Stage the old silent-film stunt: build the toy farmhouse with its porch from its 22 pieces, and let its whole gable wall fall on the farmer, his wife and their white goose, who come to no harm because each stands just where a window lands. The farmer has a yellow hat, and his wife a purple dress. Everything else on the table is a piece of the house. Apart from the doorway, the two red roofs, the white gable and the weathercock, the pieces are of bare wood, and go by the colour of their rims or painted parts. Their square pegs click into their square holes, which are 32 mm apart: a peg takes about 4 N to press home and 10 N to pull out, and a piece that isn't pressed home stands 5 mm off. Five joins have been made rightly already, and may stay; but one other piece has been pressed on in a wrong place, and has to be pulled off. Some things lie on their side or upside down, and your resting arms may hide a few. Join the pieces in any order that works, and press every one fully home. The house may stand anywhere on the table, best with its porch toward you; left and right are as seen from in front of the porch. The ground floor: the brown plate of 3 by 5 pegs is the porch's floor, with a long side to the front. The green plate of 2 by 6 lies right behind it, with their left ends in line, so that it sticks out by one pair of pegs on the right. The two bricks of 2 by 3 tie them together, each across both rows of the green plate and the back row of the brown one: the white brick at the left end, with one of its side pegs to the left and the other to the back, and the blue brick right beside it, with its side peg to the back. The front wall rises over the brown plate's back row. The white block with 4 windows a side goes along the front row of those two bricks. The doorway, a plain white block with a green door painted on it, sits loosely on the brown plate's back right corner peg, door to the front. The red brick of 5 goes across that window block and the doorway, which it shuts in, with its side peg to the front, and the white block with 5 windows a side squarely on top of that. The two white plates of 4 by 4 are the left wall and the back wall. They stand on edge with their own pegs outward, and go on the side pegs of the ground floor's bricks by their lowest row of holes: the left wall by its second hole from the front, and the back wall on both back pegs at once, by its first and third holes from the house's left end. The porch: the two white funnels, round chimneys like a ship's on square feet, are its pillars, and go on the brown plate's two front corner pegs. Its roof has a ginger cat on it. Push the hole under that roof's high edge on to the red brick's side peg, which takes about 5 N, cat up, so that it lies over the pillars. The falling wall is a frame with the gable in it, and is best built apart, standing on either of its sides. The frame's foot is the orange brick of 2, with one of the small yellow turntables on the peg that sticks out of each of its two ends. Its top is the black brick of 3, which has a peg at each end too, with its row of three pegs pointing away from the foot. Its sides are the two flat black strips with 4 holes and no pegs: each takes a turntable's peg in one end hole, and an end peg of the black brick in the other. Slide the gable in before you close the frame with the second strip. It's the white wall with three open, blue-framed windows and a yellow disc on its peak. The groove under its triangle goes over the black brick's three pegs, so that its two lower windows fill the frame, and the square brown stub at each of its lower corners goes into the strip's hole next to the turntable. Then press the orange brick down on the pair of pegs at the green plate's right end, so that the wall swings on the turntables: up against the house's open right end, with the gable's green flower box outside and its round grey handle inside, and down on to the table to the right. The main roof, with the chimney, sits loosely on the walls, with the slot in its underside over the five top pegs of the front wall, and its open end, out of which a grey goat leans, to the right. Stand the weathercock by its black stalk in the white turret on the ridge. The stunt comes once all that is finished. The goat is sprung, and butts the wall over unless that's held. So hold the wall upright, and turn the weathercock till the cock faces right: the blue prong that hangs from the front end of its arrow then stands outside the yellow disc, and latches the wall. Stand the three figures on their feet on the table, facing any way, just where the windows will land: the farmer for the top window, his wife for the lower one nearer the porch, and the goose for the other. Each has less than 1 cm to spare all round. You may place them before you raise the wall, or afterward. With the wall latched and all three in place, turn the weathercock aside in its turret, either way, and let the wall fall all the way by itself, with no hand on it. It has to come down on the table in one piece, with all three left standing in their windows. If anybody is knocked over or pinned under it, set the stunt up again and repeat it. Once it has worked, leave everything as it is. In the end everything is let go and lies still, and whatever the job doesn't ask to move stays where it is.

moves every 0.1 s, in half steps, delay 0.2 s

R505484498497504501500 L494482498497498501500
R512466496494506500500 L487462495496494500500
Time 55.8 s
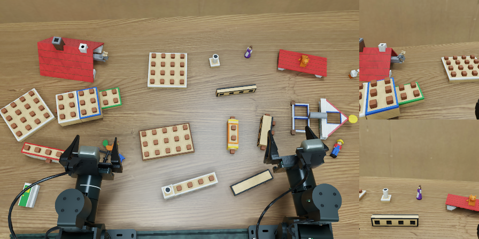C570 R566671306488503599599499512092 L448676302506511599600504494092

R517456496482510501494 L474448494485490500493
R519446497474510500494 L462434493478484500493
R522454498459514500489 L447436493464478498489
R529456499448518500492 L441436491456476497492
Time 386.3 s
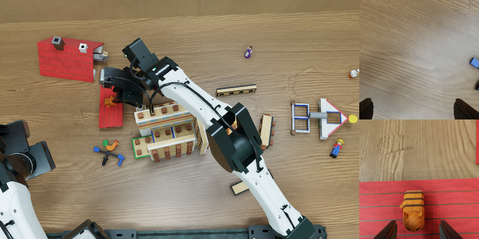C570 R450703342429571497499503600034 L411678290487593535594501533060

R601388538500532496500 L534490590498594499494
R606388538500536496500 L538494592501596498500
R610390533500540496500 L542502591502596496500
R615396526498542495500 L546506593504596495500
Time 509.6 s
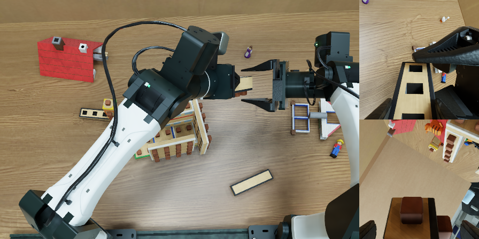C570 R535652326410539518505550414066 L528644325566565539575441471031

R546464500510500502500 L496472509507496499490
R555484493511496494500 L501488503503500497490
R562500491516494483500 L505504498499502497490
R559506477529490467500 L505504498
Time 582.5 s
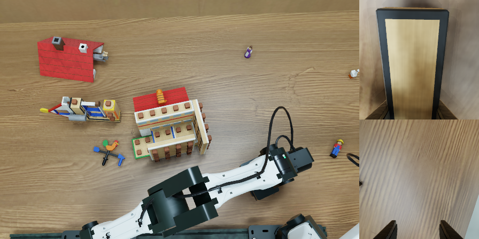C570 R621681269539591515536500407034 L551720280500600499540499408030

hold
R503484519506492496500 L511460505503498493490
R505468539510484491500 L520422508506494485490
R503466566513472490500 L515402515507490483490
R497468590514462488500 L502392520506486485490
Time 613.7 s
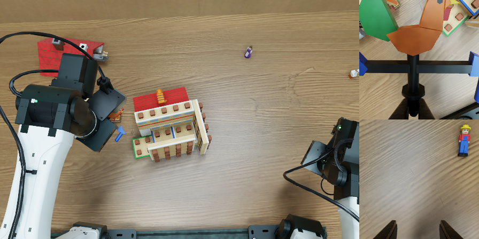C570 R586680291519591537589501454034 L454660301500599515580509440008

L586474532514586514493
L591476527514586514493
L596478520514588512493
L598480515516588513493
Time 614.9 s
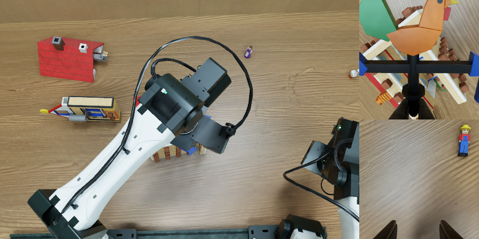C570 R586680291519591537589501454034 L505660302509598517454519413008

L601512475514570508493
L595528486512560507493
L584552501506542507493
L578570511500530506493
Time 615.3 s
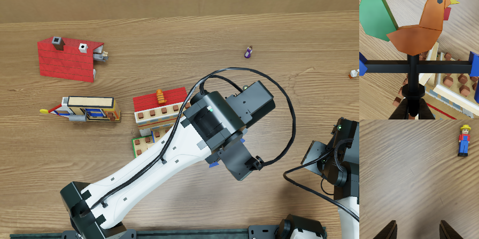C570 R586680291519591537589501454034 L523663295512598516423519440008

L567586521497516507493
L562594528497510507493
L551600532495504507493
L543602537495500507493
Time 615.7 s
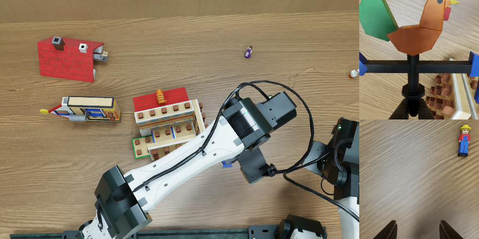C570 R586680291519591537589501454034 L534679297508599512414513451008

L528586527495500507493
L518570514496500505493
L511556509496500505493
L505560504495500507493
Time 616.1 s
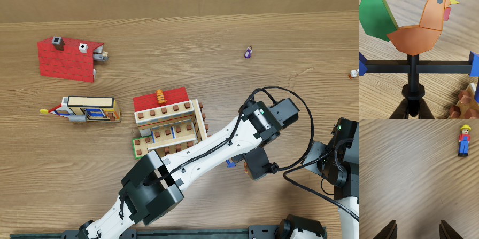C570 R586680291519591537589501454034 L540698301501600508413505452008

L503576503494500508493
L504584506495500507493
L503570503496500505493
L499552502
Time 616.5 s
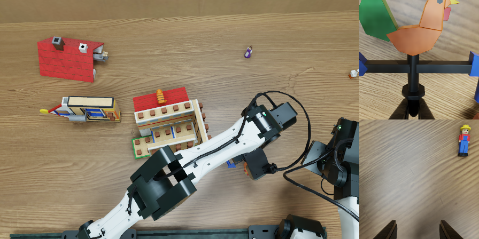C570 R586680291519591537589501454034 L541708302498600506413501452008

L499530502
L499516502
L499510502
L499508502
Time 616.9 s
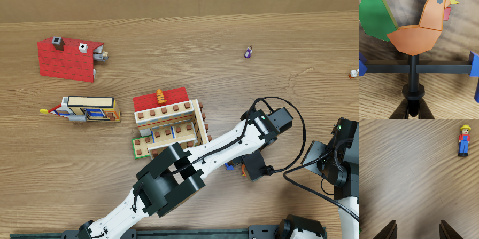C570 R586680291519591537589501454034 L541716302496600505413499452008

L499506502
L499508502
L499506502
L499506502
L499506502
L499506502
L499506502
L499506502
L499504502
hold
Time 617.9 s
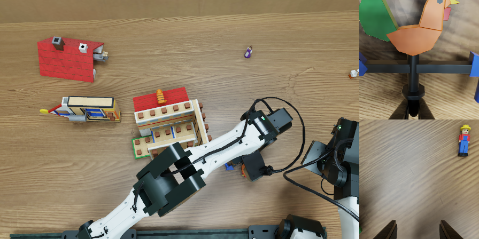C570 R586680291519591537589501454034 L541717302496600505412499452008

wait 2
L499504502
L499510502499502497493
L500514500
L498514499
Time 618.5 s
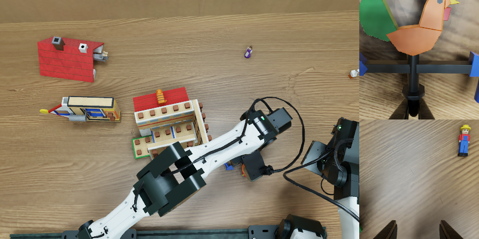C570 R586680291519591537589501454034 L541718302497600505412500452008

L498508499
L498506499
hold
hold
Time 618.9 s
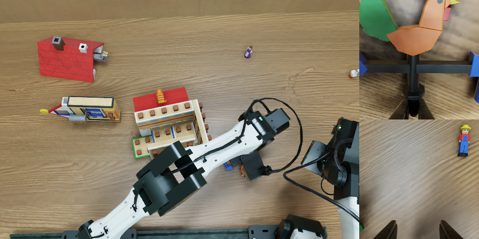C570 R586680291519591537589501454034 L541720303498600505412500452008

hold
L498502499500500500516
L498502499500500500516
L498500499500500500512
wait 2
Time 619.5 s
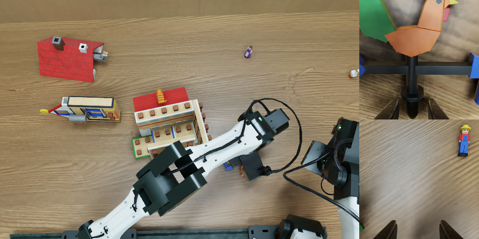C570 R586680291519591537589501454034 L541720302498600504412500452022

hold
R496500500503498503500 L510460506505500493500
R490500502504496506500 L520422510508500486500
R488502502501496507500 L520404510508500486500
R490502502500498504500 L521386513509498484500
R500502500500500500500 L515362517511498479500
R505502498499502497500 L509346521513496475500
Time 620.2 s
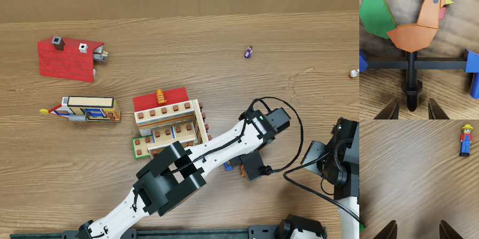C570 R586680291518591538589501454034 L541717302497600504412499453023

R505502498 L498330530514494471500
L492322536517492466500
R492486514504490500500 L478320536517490464500
R482470527511482500500 L469320533517490464500
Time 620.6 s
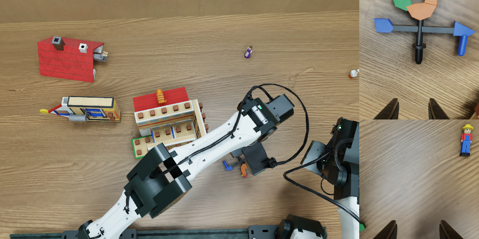C570 R586680291518591538589502454034 L541704304502600505413504451023

R461466540514468504500 L461320525517492464500
R444474546513456505500 L457322519518492462500
R419478553512442507500 L450326511518492462500
R404480558512432507500 L446328505519492465500
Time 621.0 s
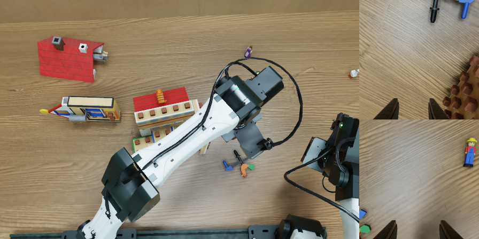C570 R584676294515589544592503462034 L534680311517598513419521445023

R390476556514424508500 L440330494521494465500
R381474550514420508500 L437334489521494465500
R372474542516418509500 L430338480523494466500
R369472534518416510500 L426340474523494466500
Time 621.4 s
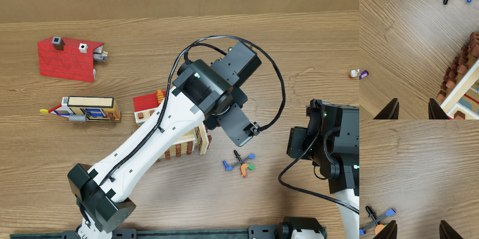C570 R570674303497586550600506495034 L524659314530593520427536442023

R363476521520416510500 L421350467522494468500
R362482514520416510500 L418360468524492469500
R362504494515416511500 L411394480519490471500
R364526478509416510500 L405424488513488473500
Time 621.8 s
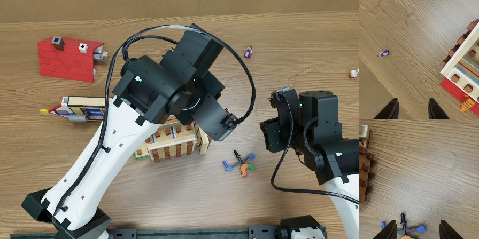C570 R550671310472581551593508537034 L512639312541586530436551442023

R366528463511416511500 L396452500509484473505
R368532453511416511500 L395466508510482472505
R372526442512418512500 L389472506510482472505
R377524436514420514500 L389474497512482470500
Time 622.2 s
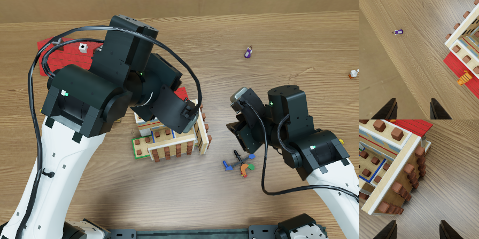C570 R529671310448575542569506572034 L494629315548578541451562439026

R397522435510430513500 L391472485519484471505
R414522436509440510500 L394474478521484472500
R438520446505454509500 L399476466526484474505
R457520454501464507500 L401478461530482476500
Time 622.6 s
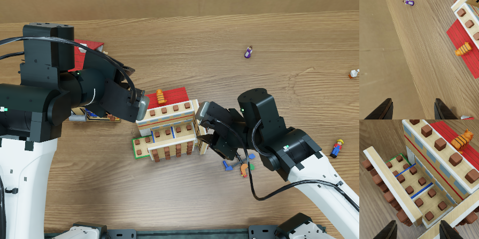C570 R510672303431567527537501593034 L471629319549569554472571435032

R479524472497482503500 L409486460531484478500
R492526482494492500500 L417492465532486481500
R497524486494496498500 L428510485530492486500
R497522486494496498500 L435524501526494489500
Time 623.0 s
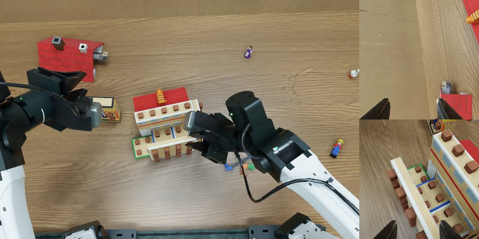C570 R504672300426564519524498597034 L449630316544555571491581442036

R497522486494496498500 L454536516516500492500
R497522486494496500500 L470542520509504493500
R497522486494496500500 L476544527505504493500
R497522486494496498500 L470552531500502494500
